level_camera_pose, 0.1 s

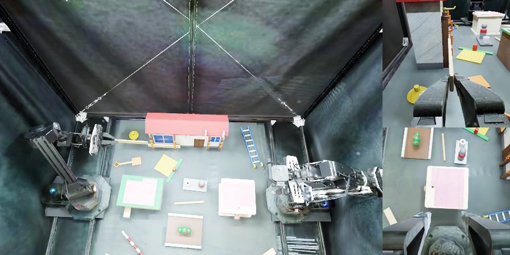R 309 895 206, -46 89 1, 1 -1 100, 38. L -346 1146 477, 100 3 -4, -4 0 -100, 5. Camera 1238, 2 90 43, 100 -2 0
R577724302454589501501499600038 L414786369600503496496500400005

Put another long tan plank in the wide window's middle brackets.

L414785368600501496496500400000
